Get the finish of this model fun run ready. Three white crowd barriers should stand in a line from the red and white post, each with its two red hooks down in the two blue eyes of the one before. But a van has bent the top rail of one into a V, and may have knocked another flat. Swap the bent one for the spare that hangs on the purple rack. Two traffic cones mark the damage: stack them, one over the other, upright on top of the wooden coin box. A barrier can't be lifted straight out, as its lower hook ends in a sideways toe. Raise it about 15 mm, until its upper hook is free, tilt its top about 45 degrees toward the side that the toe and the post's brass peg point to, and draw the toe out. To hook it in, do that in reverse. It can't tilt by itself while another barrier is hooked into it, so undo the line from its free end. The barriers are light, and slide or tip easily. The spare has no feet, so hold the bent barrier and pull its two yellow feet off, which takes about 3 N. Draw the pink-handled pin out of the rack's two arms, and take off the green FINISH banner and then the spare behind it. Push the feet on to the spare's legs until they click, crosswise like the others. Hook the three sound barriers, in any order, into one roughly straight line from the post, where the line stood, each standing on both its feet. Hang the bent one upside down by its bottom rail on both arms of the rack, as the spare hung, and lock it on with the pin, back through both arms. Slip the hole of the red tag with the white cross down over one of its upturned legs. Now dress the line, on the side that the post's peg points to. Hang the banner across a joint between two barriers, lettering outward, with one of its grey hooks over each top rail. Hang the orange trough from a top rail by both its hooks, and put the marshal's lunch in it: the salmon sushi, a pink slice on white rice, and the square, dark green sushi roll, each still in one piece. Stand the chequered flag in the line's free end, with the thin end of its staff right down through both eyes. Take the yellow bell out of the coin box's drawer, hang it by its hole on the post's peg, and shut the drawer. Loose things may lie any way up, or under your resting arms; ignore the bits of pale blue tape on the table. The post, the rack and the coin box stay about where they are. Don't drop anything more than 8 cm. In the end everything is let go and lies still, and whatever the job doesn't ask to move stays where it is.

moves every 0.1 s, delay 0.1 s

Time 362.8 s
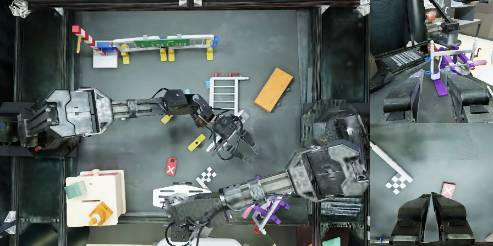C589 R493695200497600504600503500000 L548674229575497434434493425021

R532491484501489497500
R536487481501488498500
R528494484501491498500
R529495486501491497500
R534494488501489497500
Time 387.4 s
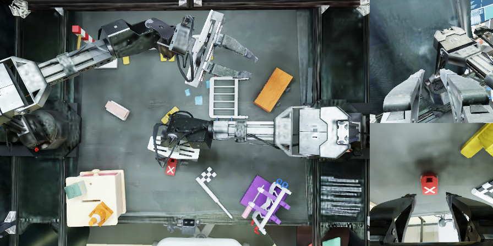C589 R488710217492585448402502519045 L533620280589477461465518408021

R493518485500499502500
R493513490
R492509493
R493504495
R495504498
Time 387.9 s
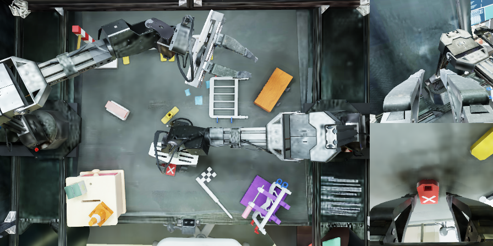C589 R487717212491584447402502520045 L533620280589477461465518408021

R498502499
R499500500
R498501501501499502460
R498501501501499502460
R499502501501499501469
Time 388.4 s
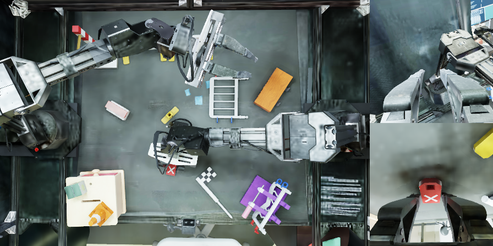C589 R487717212491584447402501520030 L533620280589477461465518408021

R499502501500499501472
R500501501500499501472
R500502501501499500472
R499487500501499501490
R499472498
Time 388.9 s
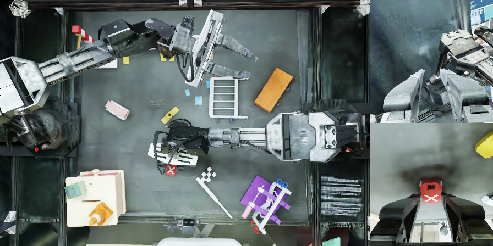C589 R487717212491584447402501519029 L533620280589477461465518408021

R497469497
R503463491501501503490
R511460485501502502490
R517462483502502501490
R521466482502502501490 L504495491499501497500
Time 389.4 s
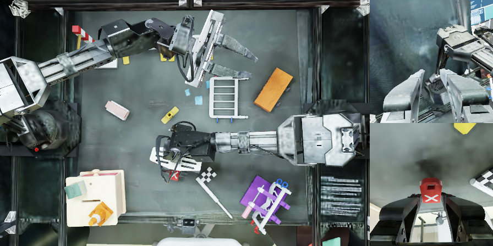C589 R491707208492585449402503520029 L533620280589477461465518408021

R523467482502503501490 L507489481498503493500
R524467481502504501490 L509486472497504491500
R515475487 L508489475498504493500
R517477489501502502490 L507485471497503492500
R523476490502503501490 L509482467496502489500
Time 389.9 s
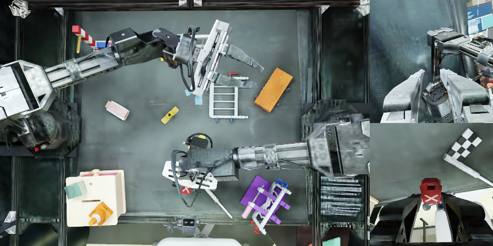C589 R501697201491587451403504524029 L536617274586469460464518408021

R527472486502504501490 L510478460494503487500
R519479488 L507485467496503491500
R521481490501502502490 L505484469495502491500
R526480492501503502490 L505482469494501489500
R531476489501504502490 L506481463492501487500
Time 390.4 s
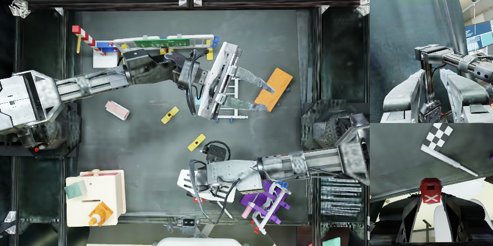C589 R511689196489588454405504529029 L538611262580454462466516407021

R522482491 L504485468494502491500
R523485493501502501490 L503486470494500492500
R528485495501504501490 L503486470492498491500
R534482492501504502490 L503485464490498489500
R523487494 L501489468493500492500
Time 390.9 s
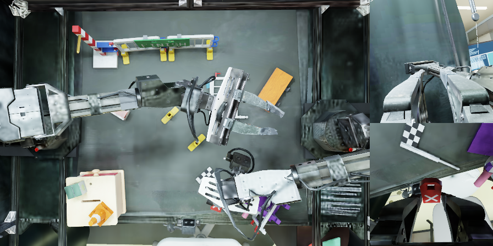C589 R524682192486589456406503535029 L540606251574439470471511405021

R525490497500502501490 L500492470493498494500
R530491499500504501490 L500491473491495494500
R537489497500504501490 L501494467489495494500
R526493497 L500496470492498495500
R526495500500503501490 L498498472493497497500
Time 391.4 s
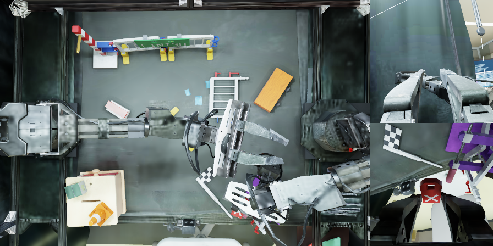C589 R537676190483588457408502539029 L541605239569430483477500403021

R531496502500505501490 L498502474491494498500
R537495502500505501490 L498504470489492498500
R526497500 L498504471493496499500
R526501503500502501490 L496505471493496501500
R531503506499504501490 L496508475493493502500
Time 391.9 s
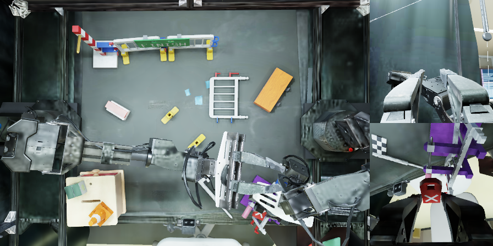C589 R551674190479588457411501545029 L540608229569428499486488402021

R538503506498504501490 L495514471491491503500
R525503504 L496510472494496502500
R521505505500502500490 L493512471495496504500
R523508508499504500490 L493518474495493507500
R525508507499504500490 L492521471494492508500
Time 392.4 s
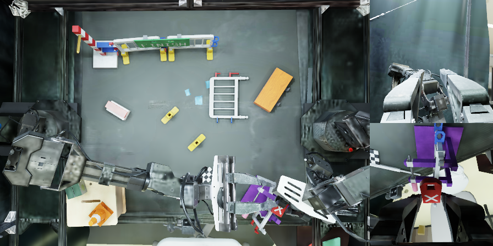C589 R564674193475586456413501550029 L539614220573433516500477403021

R515506504 L489525463495494509500
R505506502 L488526465495494510500
R500504501 L487526468496494510500
R497503500 L486527469497494511500
R496502499 L485527469498495511500
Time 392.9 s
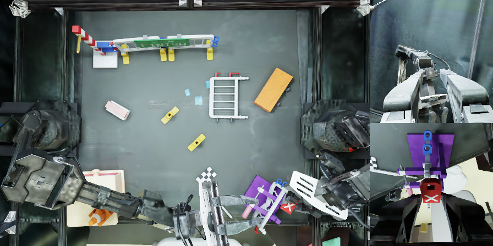C589 R569674194473585455415501552029 L534627208580448530516471406021

R495501499501501500490 L484528468499495512500
R496502500 L489519477500497508500
R496502499 L487517477500498508500
R497502498 L485519477500497509500
R497502498 L482525473501497511500
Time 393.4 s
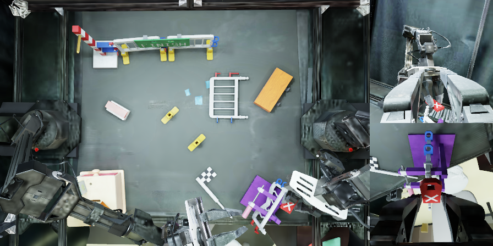C589 R569674194473585455415500552029 L529639200585462538529472408021

R497501498 L486517475501499508500
R497502499 L485516476501499508500
R497502499 L483519477501498509500
R497502498 L480523474502498511500
R497502499 L484515476502500507500
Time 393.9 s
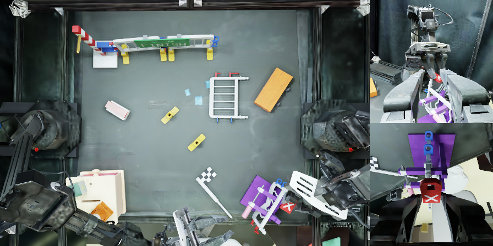C589 R569674194473585455415500552029 L522650192587477543538478410021

R497502499 L482514477502501507500
R497502499 L482516480502500509500
R497502499 L481517479502500509500
R497501498 L482516479503500508500
R497501499 L485513482503501507500
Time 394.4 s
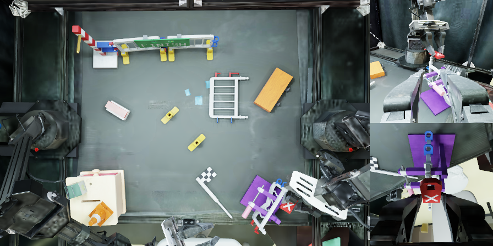C589 R569675194473585456415500552029 L515658185589489544543486411021

R497500499 L487508485502501505500
R497499499 L490505488502501503500
R498499499 L491503489502501502500
R498499499 L493502489502501502500
R497499498 L493501489502502502500
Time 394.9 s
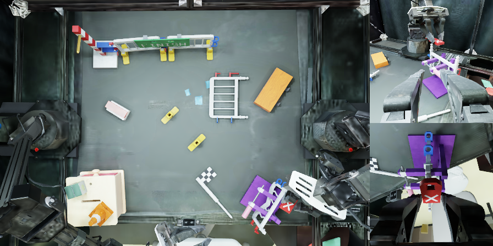C589 R569675194473586456415501552029 L510663181589496545545491411021

R498500499 L493501489
R497499499 L494499490502502500500
R497499499 L496497492
R498499499 L497496494
R498499499 L498497496
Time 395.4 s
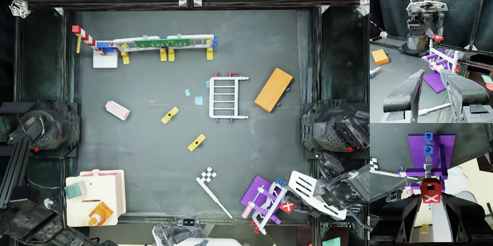C589 R569675194473586456415501552029 L509665180589498545545493411021

R498499499 L498498498502501500500
R497499499 L499498498
R497499499 L499498498
R497499499 L498497496
R498499499 L498497496
R498499499 L498496496
R498498499 L498496496
R498499499 L498496496
R498499499 L499497497
R498499499 L499496497
R498499499 L499497497
R498499499 L499496496
R498499499 L498497496
R498499499 L499496497
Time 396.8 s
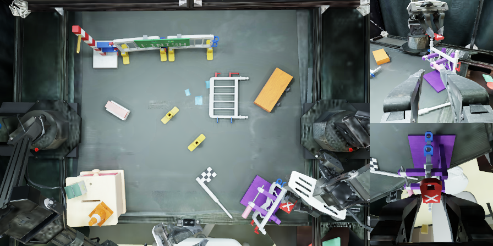C589 R569675194473586456415501552029 L509665180589499545545493411021

R498499499 L499496497
R498499499 L499496496
R498499499 L499496497
R498499499 L499497497
R498499499 L499496497
R498499499 L499496497
R498499499 L499496496
R498498499 L498497496
R498499499 L498497496
R498499499 L498497496
R498499499 L499496497
R498499499 L499497497
R498499499 L499497497
R499498499 L499497498
R499498500 L499497497
R499500501499500501490 L499497497
R500502503498501501490 L499498498
R500505504 L499497498
R500510504 L499497497
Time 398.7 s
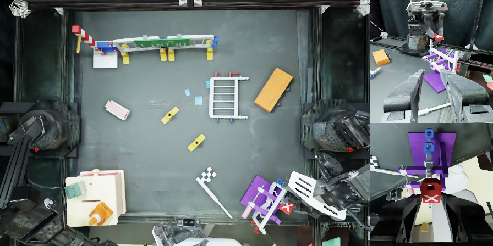C589 R568675194472585455415500553029 L509665180589498545545494411021

R500512504501501499490 L499497498
R500509504 L498497498
R501507504 L499497497
R501503502 L499497497
R501500501500500500490 L499497497
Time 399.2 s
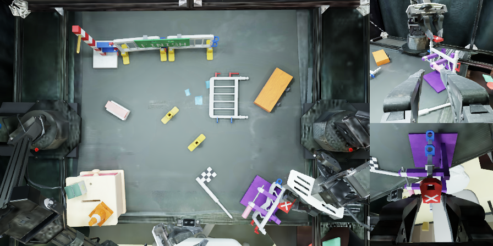C589 R568676194472584455415500553029 L509665180589498545545494411021

R500499501 L499497497
L499497497
L499498498
L498498498
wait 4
L500498500
L500498500
hold
hold
L500498500
L500497500
hold
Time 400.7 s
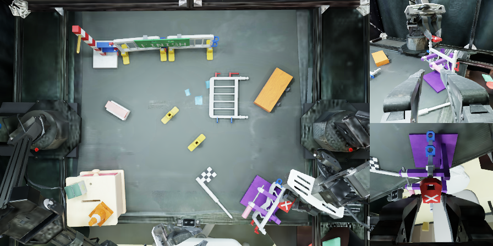C589 R568676194472584455415500553029 L509665179590497544544495410021

L500498500
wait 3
R501506501
R501510502501500498490
R501511503
R501512502
R502512501
R502513502
